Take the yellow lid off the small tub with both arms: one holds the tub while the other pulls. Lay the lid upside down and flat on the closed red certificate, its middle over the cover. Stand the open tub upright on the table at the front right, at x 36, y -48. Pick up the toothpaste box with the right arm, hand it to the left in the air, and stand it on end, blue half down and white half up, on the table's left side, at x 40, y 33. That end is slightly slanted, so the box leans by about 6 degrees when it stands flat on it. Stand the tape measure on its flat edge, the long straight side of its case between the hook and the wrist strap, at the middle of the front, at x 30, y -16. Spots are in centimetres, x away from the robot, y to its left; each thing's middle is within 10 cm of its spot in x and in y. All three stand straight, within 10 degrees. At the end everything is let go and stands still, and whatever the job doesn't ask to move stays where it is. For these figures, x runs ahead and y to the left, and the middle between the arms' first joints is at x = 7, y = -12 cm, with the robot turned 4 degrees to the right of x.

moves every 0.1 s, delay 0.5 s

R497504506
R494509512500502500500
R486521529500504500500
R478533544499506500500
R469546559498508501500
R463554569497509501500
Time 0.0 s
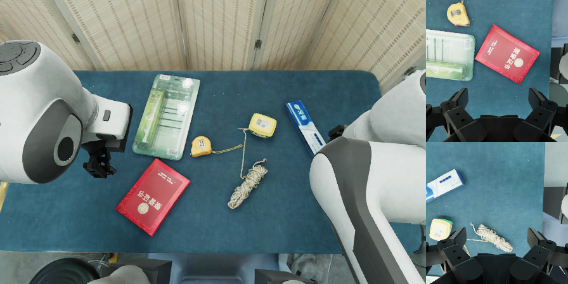C568 R564645288500600501492501400085e552562169 L439646299502600498493498400085e428561182

R461558576496510502500
R460560579496510502500
R460560581496511502500
R460560582497511502500
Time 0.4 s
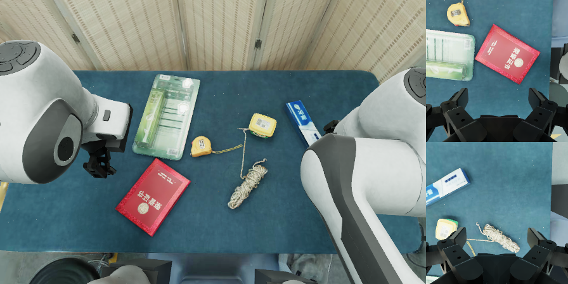C568 R561649294501600504489504401085e552560175 L439646299502600498493498400085e428561182

R461560583497511501500
R462561583497511501500
R463561581498510501500
R464561579498510501500
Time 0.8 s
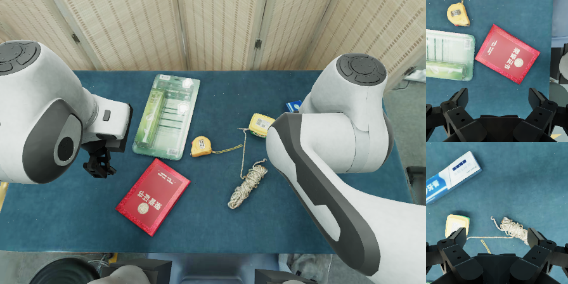C568 R551663312502600503481503402085e553554200 L439646299502600498493498400085e428561182

R470559568498509500500
R476556557499507500500
R485550540500505500500
R492544527500504499500
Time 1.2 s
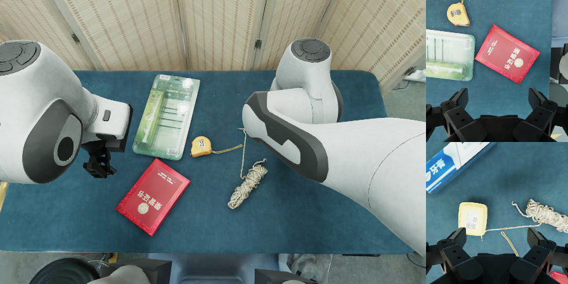C568 R541678333501600501471501404085e554557229 L439646299502600498493498400085e428561182

R497533517
R499524512
R499515509
R500509508
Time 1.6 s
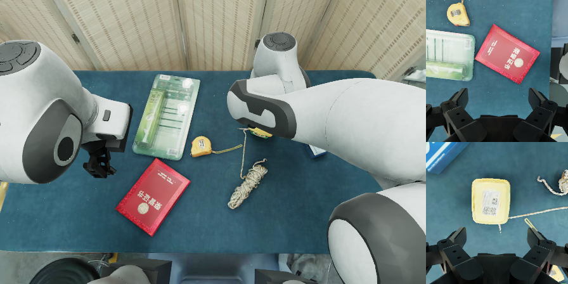C568 R532693350499600500464499407085e553567250 L439646299502600498493498400085e428561182

R500506507
R500505507
R500505506
R500506505
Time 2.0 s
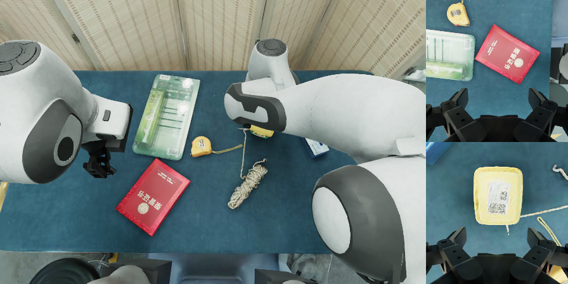C568 R531702353499600499462498407085e553573258 L439646299502600498493498400085e428561182

R499506504
R499505503
R499503502
hold
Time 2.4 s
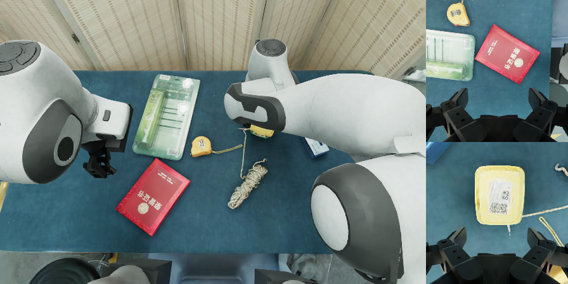C568 R531702354500600499462499407085e553574259 L439646299502600498493498400085e428561182

hold
hold
hold
hold
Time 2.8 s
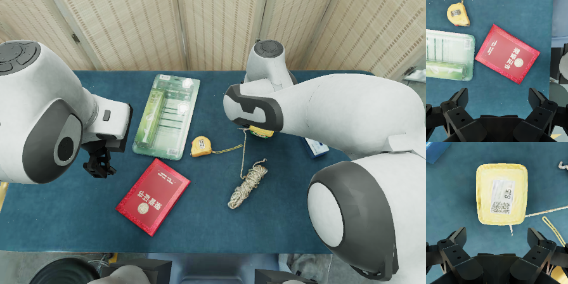C568 R531704355501600499461500408085e552574260 L439646299502600498493498400085e428561182

hold
hold
hold
hold
